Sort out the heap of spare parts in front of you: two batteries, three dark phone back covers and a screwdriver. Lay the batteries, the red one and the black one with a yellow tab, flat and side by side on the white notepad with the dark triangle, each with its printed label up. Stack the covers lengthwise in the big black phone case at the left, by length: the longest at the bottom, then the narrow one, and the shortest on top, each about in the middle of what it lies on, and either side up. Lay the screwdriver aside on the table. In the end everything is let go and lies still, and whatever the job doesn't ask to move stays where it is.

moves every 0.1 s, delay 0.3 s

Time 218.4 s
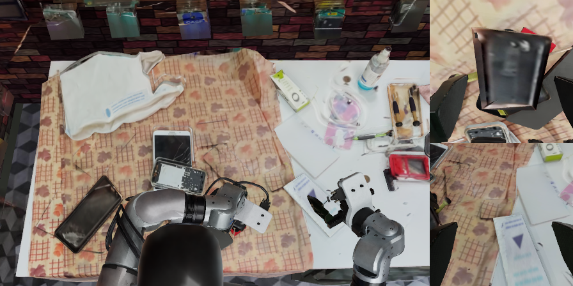C566 R562714315460558571590508544082e569706250 L514750310508600506452509413081e471687297

L501503498
L501502498
L501502498
L500501498
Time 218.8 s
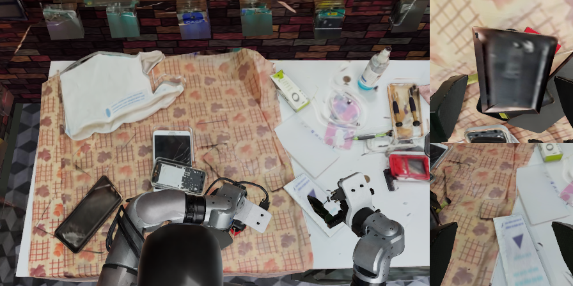C566 R562714315460558571590508544082e569706250 L514751311508599507452510413081e471688296

L500501498
L500501498
L500501498
L500501498
L500501498
L500501499
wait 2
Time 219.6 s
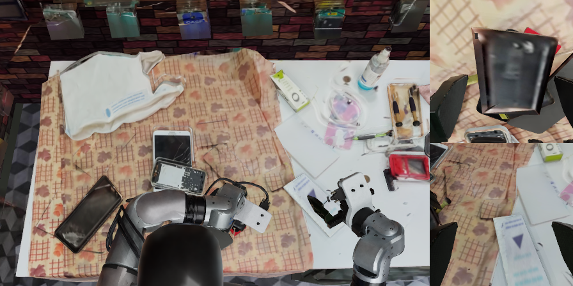C566 R562714315460558571590508544082e569706250 L514751311508599507452510413081e471688296

L500501499500500500460
L500501498500500500460
L500501499500500500460
L500501499500500500460
L501501499500500500460
L501501499500500500460
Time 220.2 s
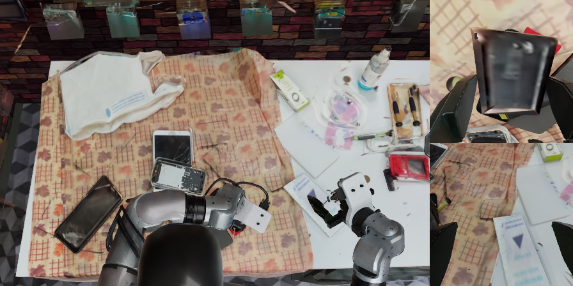C566 R562714315460558571590508544082e569706250 L514751311508599507452510413062e471688296

hold
hold
hold
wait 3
L499496499
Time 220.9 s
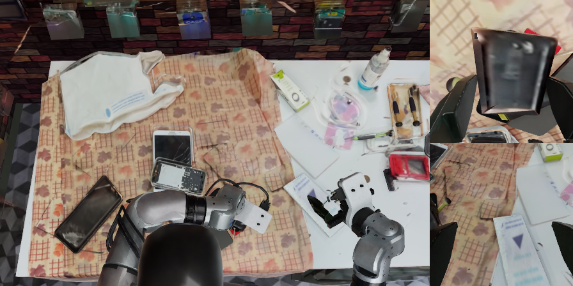C566 R562714315460558571590508544082e569706250 L514751310508599507452510413062e471687297

L499491499
L496480498499499500490
L494470498499498500490
L479469496498493501490
L467472493497490501490
L449482490496487502490
L441490488496487502490
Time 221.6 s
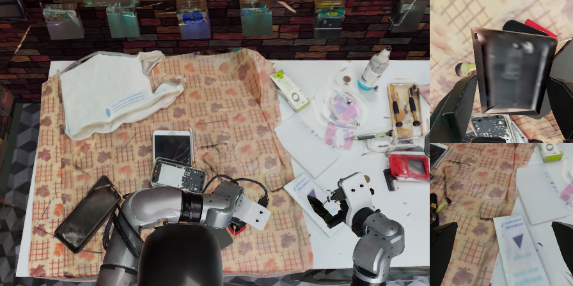C566 R562714315460558571590508544082e569706250 L509742311507599508457510410062e465684298

L435496488496486502490
L436497487496486502490
L437498488496487502490
L437499488496487502490
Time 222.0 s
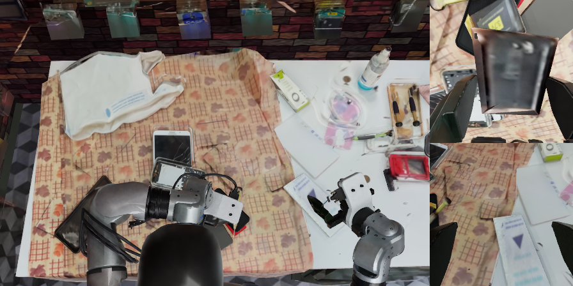C566 R562714315460558571590508544082e569706250 L486738309503600504476504403062e448681296

L442509489496487501490
L448519489495488501490
L463531493497491501490
L475539497498493501490
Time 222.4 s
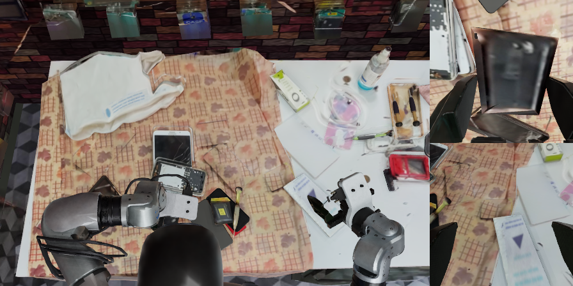C566 R562714315460558571590508544082e569706250 L463740305500600500496500400062e431682289

L488536500500496500490
L493528504
L499517503
L499510502
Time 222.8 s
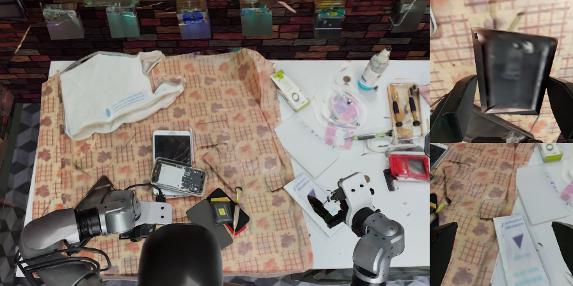C566 R562714315460558571590508544082e569706250 L454753303499600495505495400062e425686283

L500504501
hold
hold
hold
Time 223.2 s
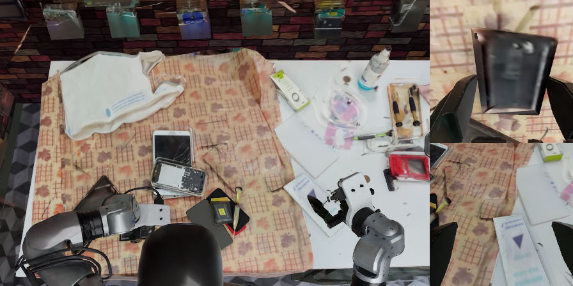C566 R562714315460558571590508544082e569706250 L454756303499600497505497400062e424689283

hold
R496501499499495499460 L499500500500500500514
R493503499498490497460 L499500500500500500510
R485509498495479495470 L500500500500500500507
R479513497492471493489
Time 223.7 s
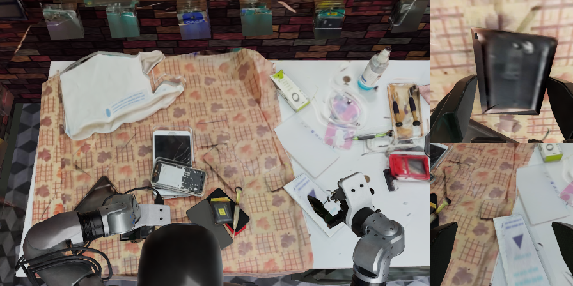C566 R562713316460558571589507545067e570705250 L454757303499600497505497400064e425689283

R474516496490464491500e512472510 L499496500
R472517496490462491500e511470516 L499493500
R471517495492461491500 L499484500500500498500
R472517495493461491500 L499477500500500496500
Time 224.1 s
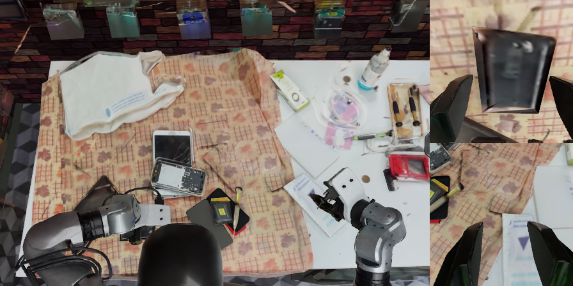C566 R556717315445569547567503574037e572699254 L454756304499600497505497400071e424688282

R474518494494461489500 L497469499500502487500
R476520493495461487500e496486529 L496466497500504480500
R478521492496462485500e495486529 L495465498501506474500
R478521492497462485500 L498464500503508471500
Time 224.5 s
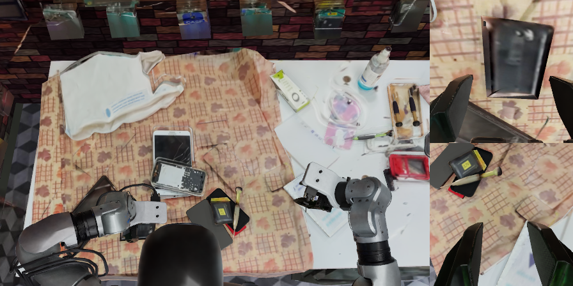C566 R545720315439578514524502597037e573691263 L451748304507600498506497400071e420683276

R478521492499461486500 L498471501502507477500
R480521493501461486500 L501477501502506482500
R480521493502461487500 L503487500501504489500
R479521494504462487500 L501494500500501494500
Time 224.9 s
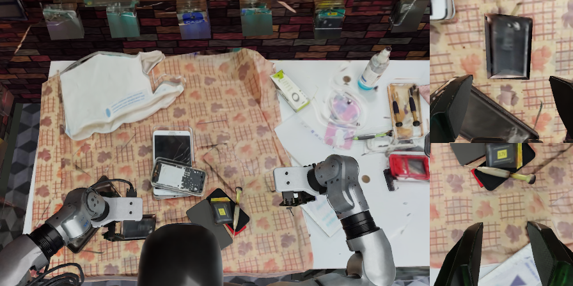C566 R535725314453588489476500597037e570687274 L448737303534594499499499400071e415678265

R479520495506462488500 L503497500
R479518497508461489500 L502498500
R478515498510461490500 L502498500
R478515499512461492500 L502498500
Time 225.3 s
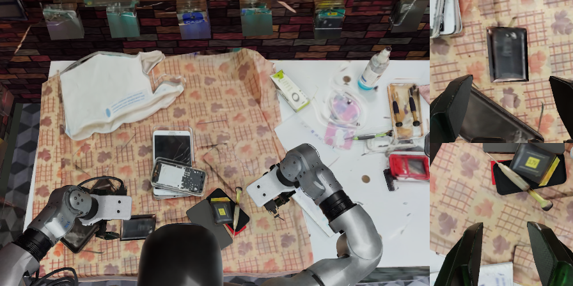C566 R528730312472593478439500579037e565686282 L448735303540592498497500400071e414677262

R478514500512461493500 L502499500
R478512502513462494500e481496517 L502499500
R483508503510471496500e486491514 L502499500
R490508500507479497500 L501498500
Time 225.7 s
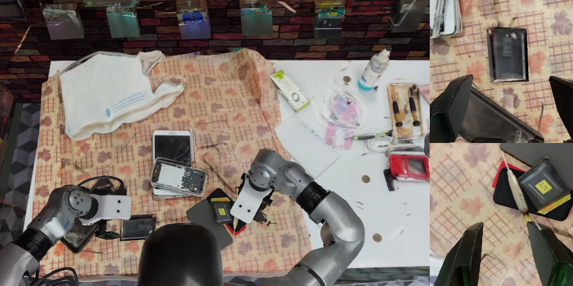C566 R521736311491598481409500542037e559687288 L448735303540592498496500400071e414677262

R494507498503489499500
R496501501502495499500
R496499502
R496498502
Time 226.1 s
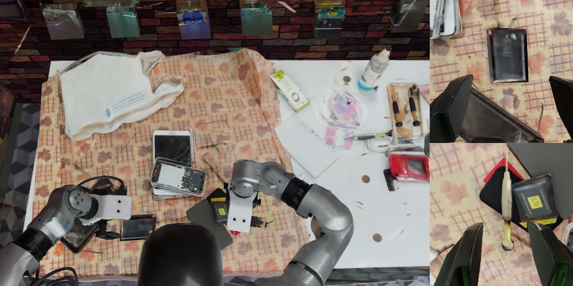C566 R517739311499599489401501516037e555687292 L449735303540592498497500400071e414677262

R496498502
R497498502
R497498503
R497498503
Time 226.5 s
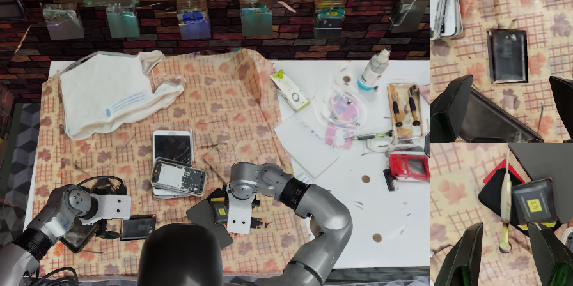C566 R517739311499599489401501515037e555687292 L449735303541591498497499400071e414677262

R497498503
R496497502
R496498502
R496498503
R497498503
R498496508502499501485
R498495513502499501485
R500497523501499500492
R501500530e481491513
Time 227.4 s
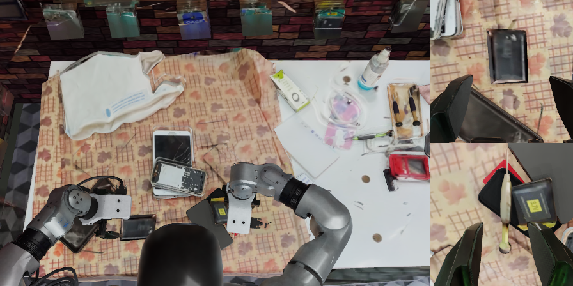C566 R517739312499599489401501514026e554687293 L449735303541591498497499400071e414677262

R503503527e483490512
R504505519
R500504508
R498500505
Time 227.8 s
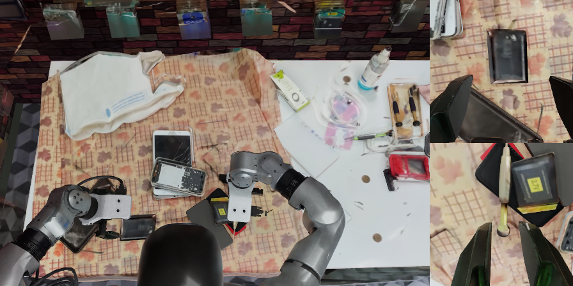C566 R518739320500600491401502513022e551686295 L449735303541591498497499400071e414677262

R497497504
R496497503
R496497503
R496497503
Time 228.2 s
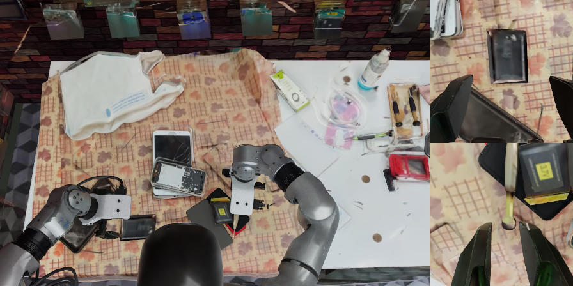C566 R519741321500599489401502514022e549685296 L449735303541591498497499400071e414677262

R496497503
R496497503
R498498502
R498498502
R498498502
R498498503
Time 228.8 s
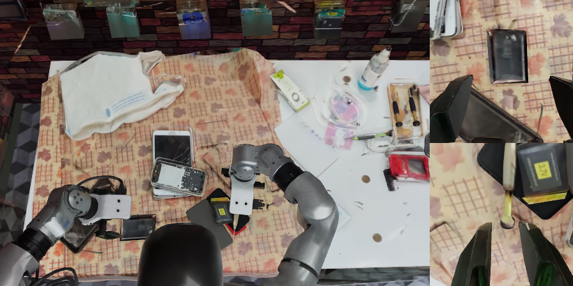C566 R518741322500599489401501514022e548685296 L449735303541591498497499400071e414677262

R498498503
R499498502
R499498501
R499498501
R499498501
R499499502
R499499502
R499498502
R499498501
R499499501
R499499501
R499506502
R498514503501499500500
R499522504
R500526504
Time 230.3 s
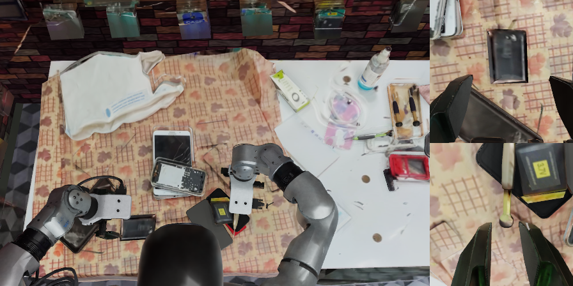C566 R517742322499599489401500513022e547686297 L449735303541591498497499400071e414677262

R501524503501499499500
R502520502
R502514501
R501511500
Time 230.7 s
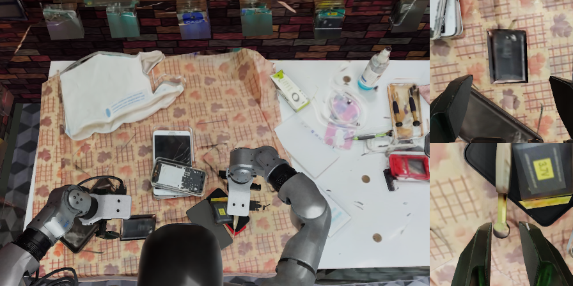C566 R516749323499599490401500512022e545689297 L449735303541591498497499400071e414677262

R500508500
R500506499
R500504499
R501502499
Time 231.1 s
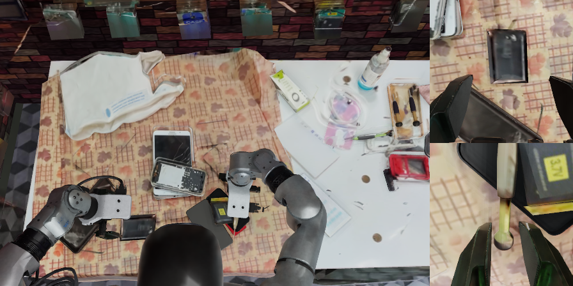C566 R517753323499600491401500512022e544691297 L449735303541591498497499400071e414677262

hold
hold
hold
hold
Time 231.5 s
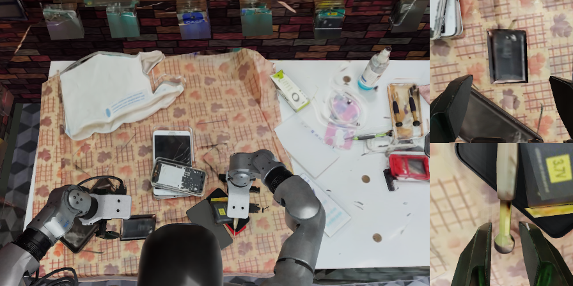C566 R517754323499600491401500512022e544691297 L449735303541591498497499400071e414677262

R500501499500500500478
R500501500500500500478
R500501500500500500483
R500501500500500500483
R499500499500499500483
R500500499
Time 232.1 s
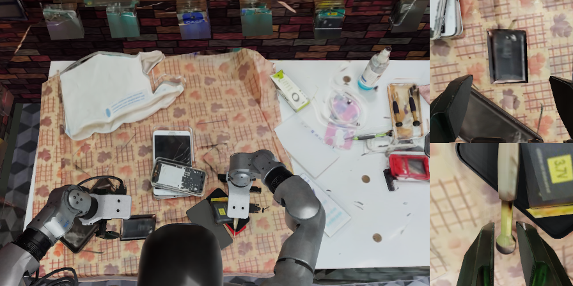C566 R517754323499600491401500512017e544691297 L449735303541591498497499400071e414677262

R500501500
hold
hold
hold
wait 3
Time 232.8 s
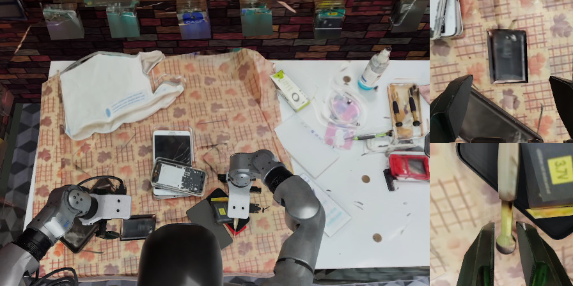C566 R517754323499600491401500511017e544691297 L449735303541591498497499400071e414677262

hold
R500495500
R500491500
R503478500500499500490
R503466500501497502490
R515460496501489502490
R525461492502482503490
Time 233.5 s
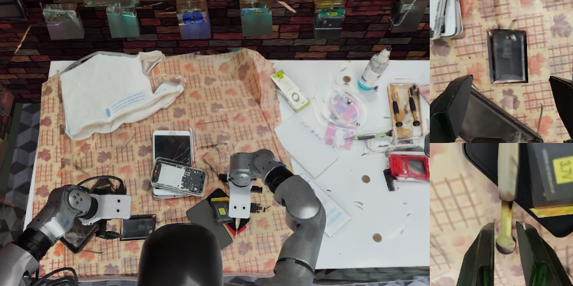C566 R519750323502600491401503511017e546688296 L449735303541591498497499400071e414677262

R538481489502477502490
R543500487503474502490
R539523490503476501490
R531535494503480500490
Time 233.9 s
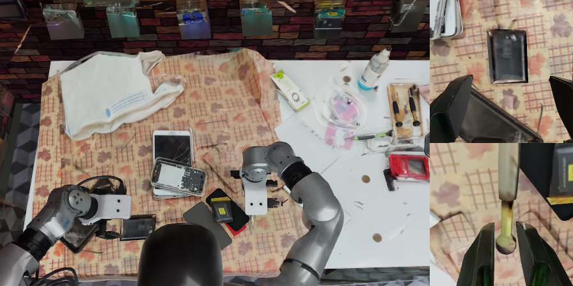C566 R528740321501600493400500496017e552685294 L449735303541591498497499400071e414677262

R518533501504488499490
R511526506504494498490
R504515506503497500490e499501501
R503510505e500497501
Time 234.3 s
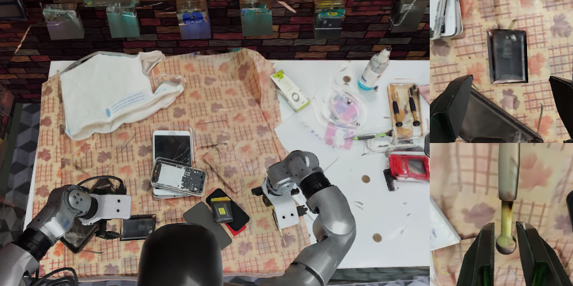C566 R540753317501600494404500471017e557689290 L449735303541591498497499400071e414677262

R505505501
R502502500
hold
hold
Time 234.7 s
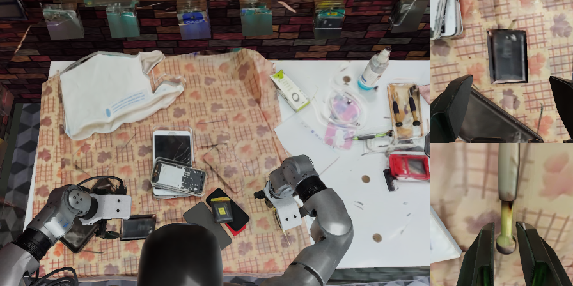C566 R540757318501600496405499469017e557691290 L449735303541591498497499400071e414677262

hold
R501498501
hold
R500499501501500500540
R500499501501500500540
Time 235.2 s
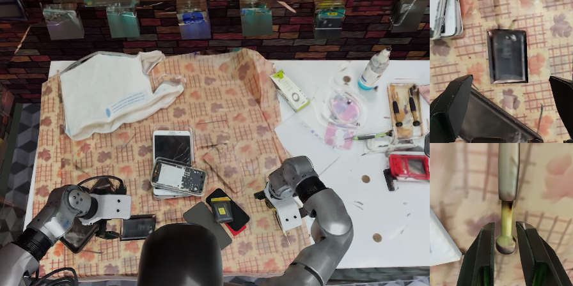C566 R540757318501600496405499469017e557691290 L449735303541591498497499400071e414677262

R501499501501501500537
R501499501500501500517
hold
hold
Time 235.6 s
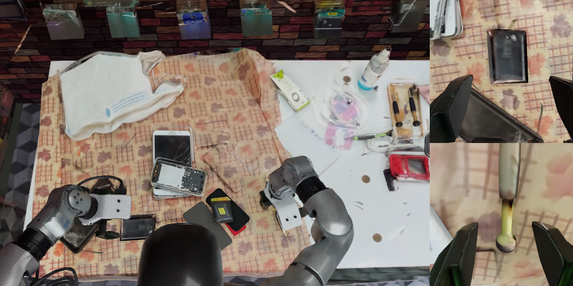C566 R540756319501600497405500469058e557691290 L449735303541591498497499400071e414677262

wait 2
R499496500
R499491500
R495479499
R492468499500502500500
